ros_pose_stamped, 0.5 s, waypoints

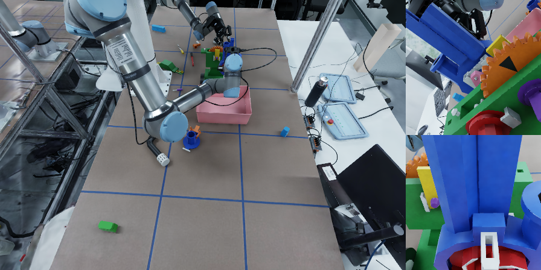R 513 -101 215, -1 71 -70, 100 -2 -4, 23. L 505 146 234, 37 -86 -34, -65 1 -76, 45. Camera 420 -1132 1012, -3 57 -82, 100 5 0
right_pose: {position: {x: 0.5126, y: -0.1013, z: 0.2146}, orientation: {x: -0.665, y: -0.639, z: -0.264, w: 0.283}}
right_gripper: {position: 0.0230}
left_pose: {position: {x: 0.5047, y: 0.1461, z: 0.2340}, orientation: {x: 0.409, y: -0.709, z: 0.570, w: 0.065}}
left_gripper: {position: 0.0447}

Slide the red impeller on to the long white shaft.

right_pose: {position: {x: 0.5127, y: -0.0913, z: 0.2145}, orientation: {x: -0.665, y: -0.639, z: -0.264, w: 0.282}}
right_gripper: {position: 0.0000}
left_pose: {position: {x: 0.5048, y: 0.1461, z: 0.2340}, orientation: {x: 0.408, y: -0.710, z: 0.570, w: 0.066}}
left_gripper: {position: 0.0453}
